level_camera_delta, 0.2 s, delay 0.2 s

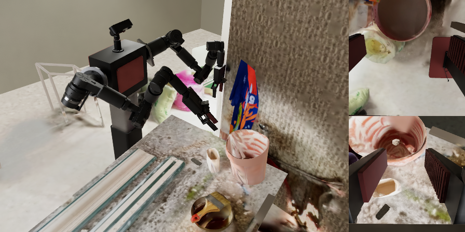R 193 918 1269, 64 77 -2, -11 6 -99, 45. L 295 1143 1933, 0 100 2, -56 1 -83, 86. Camera 1281, 0 56 83, 100 0 0

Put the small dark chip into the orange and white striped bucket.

R463458478500501499501 L501500502
